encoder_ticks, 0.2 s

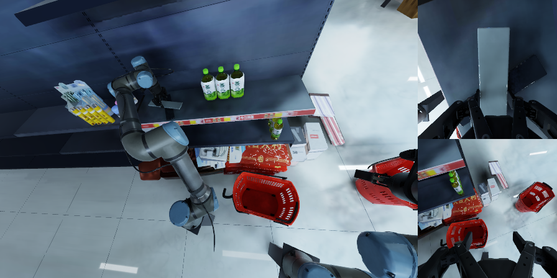R joints -74 -55 -112 -79 83 15, 373 -367 1023, 45 -1 -89, -1 -100 0, 88. L joints -44 -120 -50 -102 90 -49, 579 709 944, -2 0 -100, 100 8 -2, 60. Camera 71 4 1596, 42 35 -84, 38 -90 -19
1210,1424,777,1152,2997,2222,88,1544,678,1483,885,3071,1491,60

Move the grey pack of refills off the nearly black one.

1210,1424,777,1152,2997,2222,88,1542,680,1482,886,3072,1493,40
